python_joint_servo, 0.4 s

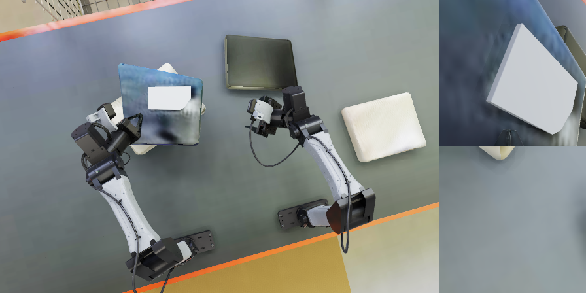R joints 5 103 73 -34 -35 -49, 404 -98 128, 31 60 -74, 89 -46 0, 79. L joints 18 109 92 -40 46 -19, 474 259 204, 58 -56 -59, 13 -65 75, 0. Camera 338 123 1106, -1 -9 -100, -24 -97 9
right.servo_j([0.088, 1.790, 1.279, -0.602, -0.604, -0.854])
right.gripper.move(0.079)
left.servo_j([0.315, 1.896, 1.598, -0.703, 0.795, -0.340])
left.gripper.move(0.000)

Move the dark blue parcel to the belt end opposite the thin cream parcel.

right.servo_j([0.178, 1.906, 1.389, -0.528, -0.610, -0.783])
left.servo_j([0.431, 2.107, 1.850, -0.792, 0.888, -0.391])
